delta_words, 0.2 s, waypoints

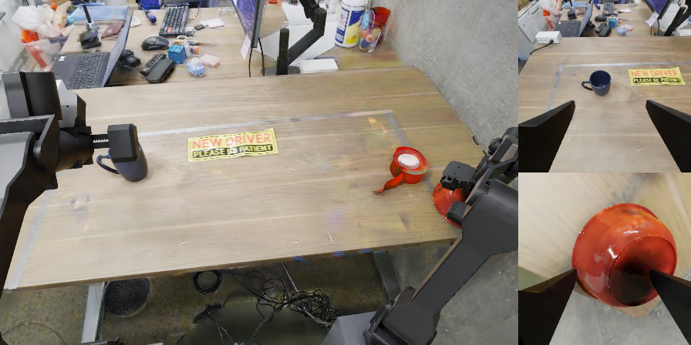R 521 674 471, 20 95 22, 63 -30 71, 86. L -299 434 432, -10 65 75, 99 0 13, 86. Camera 723, 0 76 64, 100 0 0

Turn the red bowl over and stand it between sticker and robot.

R left 6 down 5 near 9 tipaway 1 close 1 L right 0 tipaway 0
